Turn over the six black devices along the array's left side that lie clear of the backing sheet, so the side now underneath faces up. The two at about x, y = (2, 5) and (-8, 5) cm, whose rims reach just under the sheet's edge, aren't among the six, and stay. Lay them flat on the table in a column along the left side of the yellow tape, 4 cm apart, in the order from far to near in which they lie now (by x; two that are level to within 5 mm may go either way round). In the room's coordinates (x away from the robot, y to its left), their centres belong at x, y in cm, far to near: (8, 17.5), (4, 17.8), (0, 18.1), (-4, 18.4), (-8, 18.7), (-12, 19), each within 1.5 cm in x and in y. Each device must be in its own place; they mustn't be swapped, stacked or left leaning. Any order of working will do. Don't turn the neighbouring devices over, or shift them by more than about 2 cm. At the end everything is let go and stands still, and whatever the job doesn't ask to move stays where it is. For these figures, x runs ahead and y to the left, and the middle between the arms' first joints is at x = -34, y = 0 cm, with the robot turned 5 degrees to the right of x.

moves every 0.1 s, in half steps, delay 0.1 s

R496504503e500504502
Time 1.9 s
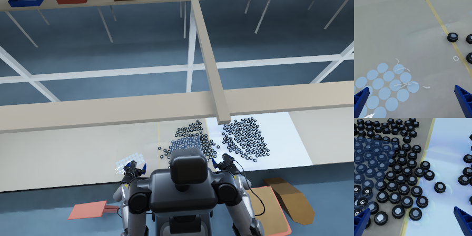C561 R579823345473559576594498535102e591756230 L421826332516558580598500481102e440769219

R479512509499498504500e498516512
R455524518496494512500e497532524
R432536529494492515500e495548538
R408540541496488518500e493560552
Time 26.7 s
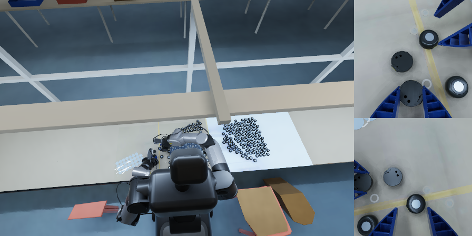C561 R459845369450587505510500600036e543745343 L447851353516574565598492485025e425782244

R498506504501504508500 L499508504505504509490
R496504503501504508500 L500510500503504508504
R498502502 L500504502e523506497
R498504502 L500506500500500502490e523506497
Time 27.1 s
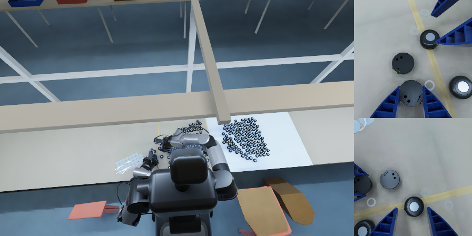C561 R459846370446584506513500599036e545747342 L447852353515573567598498481025e427783244

R498506504502500502500 L496508499500498502490
R496506503501502504500 L496510501501500504504
R496508503 L498508502
R498506502 L500506500500502502490
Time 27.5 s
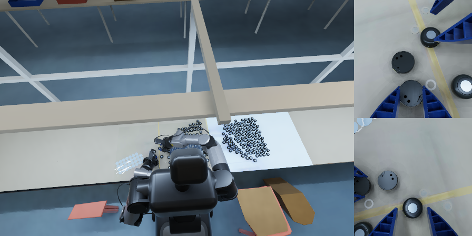C561 R459848371445583508513499599036e546748342 L446854353513573567598499482025e429784244

hold
R496498498 L500500502500500500504e512504500
R496500499 Le512504498
R496500499 L498500502500498500490
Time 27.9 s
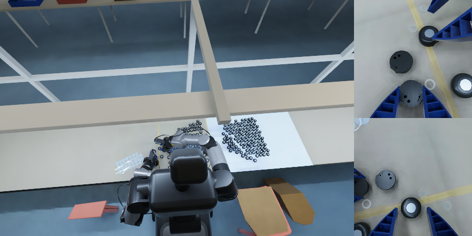C561 R459848371445583508513500599036e545749341 L447854353513573567598500481025e430784244

hold
L498500500500498500504
hold
L498500500500500500490
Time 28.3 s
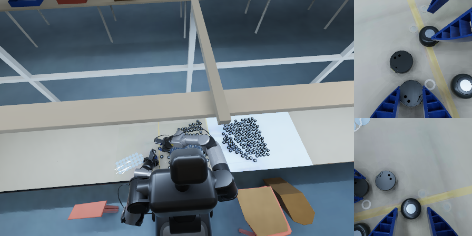C561 R458848371445583508513500599036e545749341 L447854353513573567598500481025e431784244

hold
L498500502500500500504
hold
L498500502500500500490
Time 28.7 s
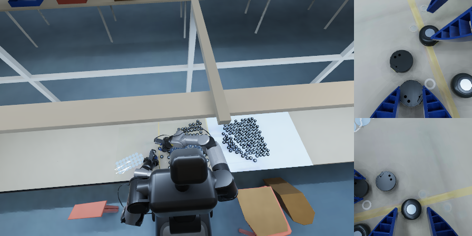C561 R458848371445583508513500599036e545749341 L447854353513573567598500481025e431784244

R496508499 L498500502500500500514
R494516499 L498500502500500500514
R494518499 L498498502500500500510
R496518499 L500496502
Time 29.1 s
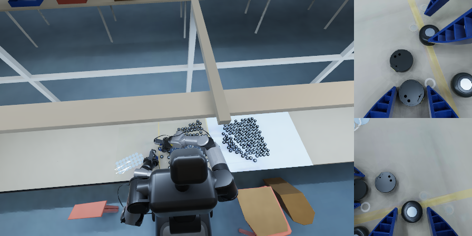C561 R457850371445583507513500599036e543751339 L447854353514573567598499481037e430784244

R498518500 L500488502499496494506
R498518500 L502480502498494488506
R500510502500502502481 L499478504493488479500
R500502500500502502481 L502478502488484470500
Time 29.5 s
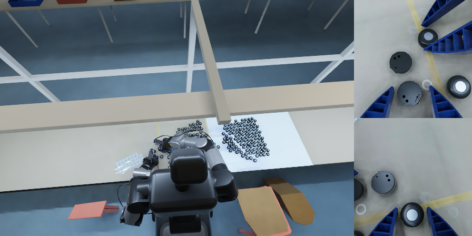C561 R457854371445583508513500599027e541754338 L448852352518574564598489486042e429784244

R500498500500500500490 L501474506488484468500
R502500502500500500492 L501476506488484468500
R504488502498502504492 L501476506490484468500
R504476501495504509493 L503476506490484468500
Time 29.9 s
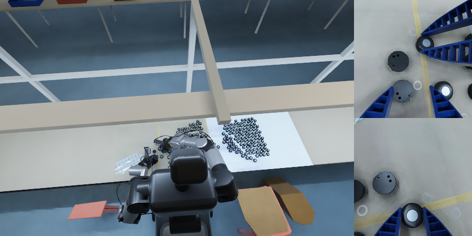C561 R457853370444582507514501599025e544755338 L449847353529574560593464500042e425783246

R504472499489508521490 L503478504488484468500
R505472495486510528490 L503478504488484468500
R509476493484514530490 L501480504488484468500
R507474493482514530490 L503480504488484468500
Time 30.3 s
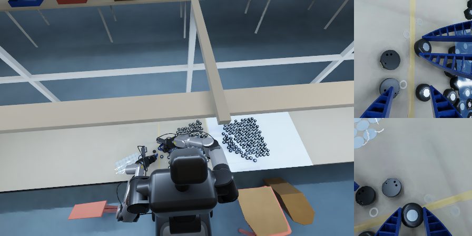C561 R457847369430571504519513597025e553758337 L451843353541571557581443514042e423783248

R509474491482514530490 L503480504486484468500
R511476491482514530490 L504478502486484468500
R511478489482512530490 L503478504488484468500e509506507
R511478489482514530490 L505480505488484466500e511508506
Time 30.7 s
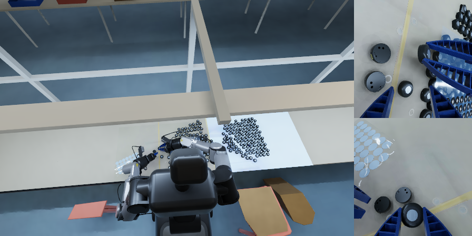C561 R458841366416554502521529593025e562767330 L453838353551566555562427529042e423784250

R513478492482516528490 L507480505488482466500
R513480490482514528490 L505480505488482468500
R511478489482512530490 L508480503486484466500
R509480489480514530490 L508480503486484466500
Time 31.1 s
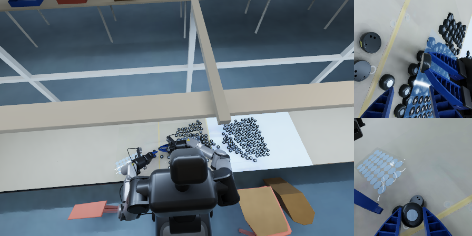C561 R460836364407535504521545587025e566774321 L455834353560557556538418543042e425785250

R509478489482514530490 L507480505488484468500
R509478489482512530490 L508480503488484468500
R509480489482512528490 L508480503488484466500
R509482489482514528490 L508480503486484466500e501498496
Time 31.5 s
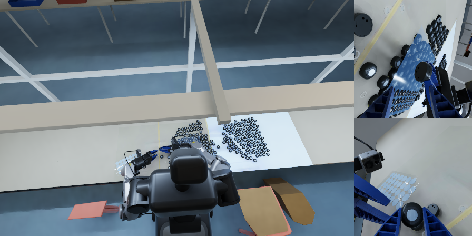C561 R462830361402515509516560578025e564780313 L457830353566547558512416553042e426785251

R510480487482514530490 L508482503486482466500e497498494
R510482487482512530490 L508484501486484468500
R509482489485510524490 L508484499486484468500
R507482489488508517490 L508480501488484466500
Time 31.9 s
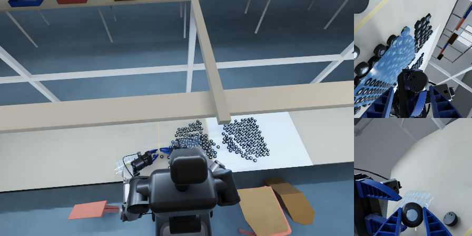C561 R463826359402495517508572569025e561783307 L459825354569536563485423561042e427785249

R506478489493506511490 L508482501486484466500
R504474488497502510490 L508482501486484466500e504496488
R505486495 L504490501492490481500e495494491
R504496501 L501504496
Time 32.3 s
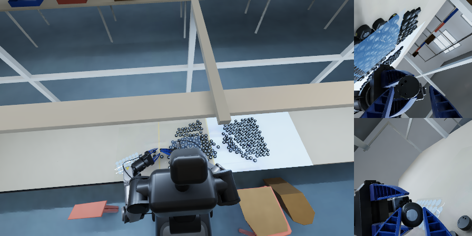C561 R464822356402489519505575566025e562785304 L460822354569526567463433565042e430785248

hold
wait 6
L509502507
L519504512
L525500513
